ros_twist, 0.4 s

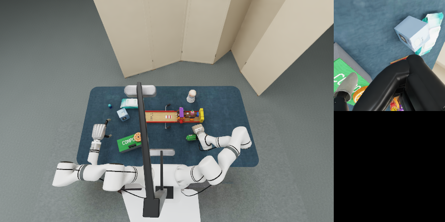R 297 -246 41, -39 21 -90, 92 11 -37, 47, tips -20 91 125, -34 134 145, -32 80 87, -42 81 67, -56 83 55. L 330 403 194, 45 -38 -81, 87 -2 49, 103, tips -1 69 141, 8 164 142, 18 80 84, 35 78 77, 50 82 63. Camera -43 -29 1260, 43 1 -90, -2 -100 -2

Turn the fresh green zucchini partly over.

right_twist: {linear: {x: 0.005, y: 0.002, z: -0.026}, angular: {x: 0.01, y: 0.01, z: 0.01}}
right_gripper: {position: 0.031}
right_thumb: {thumb_x: 0.000, thumb_y: 0.000, thumb_z: 0.000}
right_index: {index_x: 0.000, index_y: 0.000, index_z: 0.000}
right_middle: {middle_x: 0.000, middle_y: 0.000, middle_z: 0.000}
right_ring: {ring_x: 0.000, ring_y: 0.000, ring_z: 0.000}
right_little: {little_x: 0.000, little_y: 0.000, little_z: 0.000}
left_twist: {linear: {x: 0.000, y: 0.000, z: 0.000}, angular: {x: 0.00, y: 0.00, z: 0.00}}
left_gripper: {position: 0.103}
left_thumb: {thumb_x: 0.000, thumb_y: 0.000, thumb_z: 0.000}
left_index: {index_x: 0.000, index_y: 0.000, index_z: 0.000}
left_middle: {middle_x: 0.000, middle_y: 0.000, middle_z: 0.000}
left_ring: {ring_x: 0.000, ring_y: 0.000, ring_z: 0.000}
left_little: {little_x: 0.000, little_y: 0.000, little_z: 0.000}
